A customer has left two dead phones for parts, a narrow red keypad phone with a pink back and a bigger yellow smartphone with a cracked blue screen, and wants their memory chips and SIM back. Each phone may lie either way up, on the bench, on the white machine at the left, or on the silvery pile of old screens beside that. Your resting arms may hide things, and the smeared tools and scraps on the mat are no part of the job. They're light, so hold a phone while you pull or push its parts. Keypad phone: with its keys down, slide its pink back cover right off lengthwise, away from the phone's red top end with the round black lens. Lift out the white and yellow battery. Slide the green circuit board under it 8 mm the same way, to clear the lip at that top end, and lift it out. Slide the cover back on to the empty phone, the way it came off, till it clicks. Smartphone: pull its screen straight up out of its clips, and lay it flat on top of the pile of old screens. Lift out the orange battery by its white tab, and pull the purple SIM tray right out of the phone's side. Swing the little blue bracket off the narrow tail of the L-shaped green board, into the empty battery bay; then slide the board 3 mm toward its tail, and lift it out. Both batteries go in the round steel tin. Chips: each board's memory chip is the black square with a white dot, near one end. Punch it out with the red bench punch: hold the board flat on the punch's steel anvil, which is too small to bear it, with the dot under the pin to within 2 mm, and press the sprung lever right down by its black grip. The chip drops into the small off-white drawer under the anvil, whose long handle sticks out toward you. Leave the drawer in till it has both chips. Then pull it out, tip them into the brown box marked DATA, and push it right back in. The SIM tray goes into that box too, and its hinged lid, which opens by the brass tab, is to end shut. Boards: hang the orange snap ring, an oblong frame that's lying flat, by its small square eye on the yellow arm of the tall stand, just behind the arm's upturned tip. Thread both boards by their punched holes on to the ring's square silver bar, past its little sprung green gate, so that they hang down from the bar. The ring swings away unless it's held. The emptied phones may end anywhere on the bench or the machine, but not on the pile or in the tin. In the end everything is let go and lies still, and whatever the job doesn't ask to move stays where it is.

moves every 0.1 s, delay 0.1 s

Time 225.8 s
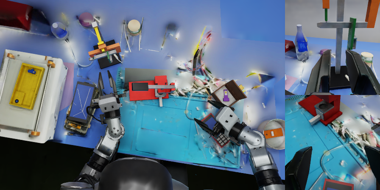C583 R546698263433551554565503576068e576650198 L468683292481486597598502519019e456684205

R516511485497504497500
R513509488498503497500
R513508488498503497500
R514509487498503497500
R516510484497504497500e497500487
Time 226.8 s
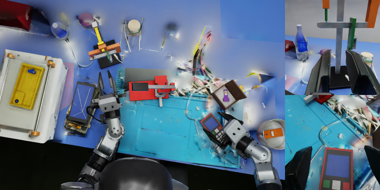C583 R555704254441556558571501570068e575649191 L468683292481486597598502519019e456684205

R513508485497503497500
R512507485497503498500
R512507486498503498500
R510507485497503498500
R509507485497503498500
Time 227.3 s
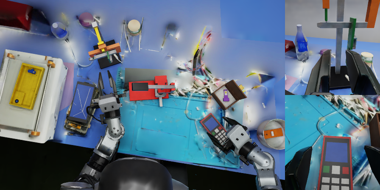C583 R558705251445557561574500567068e574649188 L468683292481486597598502519019e456684205

R509506486497503498500
R509506488497503498500
R509506488497502498500
R508506487497502499500
R508506487497502499500
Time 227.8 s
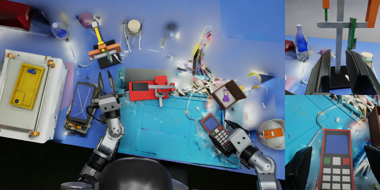C583 R560706249447558562576499565068e573648187 L468683292481486597598502519019e456684205

R507506487497502499500
R507506487496502498500
R507506487496502498500
R507506488496502499500
R506505489497502499500
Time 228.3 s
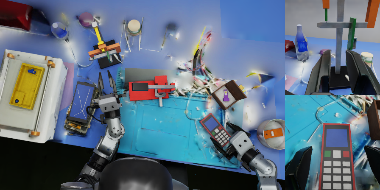C583 R562706247449559562577499564068e573648186 L468683292481486597598502519019e456684205

R507506488497502499500
R507506487497502498500
R507506487497502498500
R507506487497502499500
R506505488497502499500
